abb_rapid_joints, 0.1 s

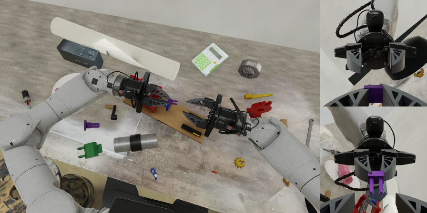R joints -142 30 121 -105 59 -49 22, 412 -59 263, 12 99 -5, 78 -6 63, 36. L joints 13 -37 -3 -86 -64 -43 -55, 420 21 264, -12 -99 5, -78 7 -62, 19. Camera 105 -29 965, 38 9 -92, 23 -97 0
T_ROB_R: MoveAbsJ [-142.1,30.0,121.0,-105.1,59.2,-49.2,22.4], vmax, fine, tool0;
T_ROB_R: g_MoveTo 36.4;
T_ROB_L: MoveAbsJ [13.4,-36.5,-3.5,-85.7,-63.7,-43.4,-55.3], vmax, fine, tool0;
T_ROB_L: g_MoveTo 18.7;

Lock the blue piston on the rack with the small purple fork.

T_ROB_R: MoveAbsJ [-141.7,28.2,120.9,-104.6,59.8,-49.3,24.6], vmax, fine, tool0;
T_ROB_R: g_MoveTo 37.1;
T_ROB_L: g_MoveTo 0.0;
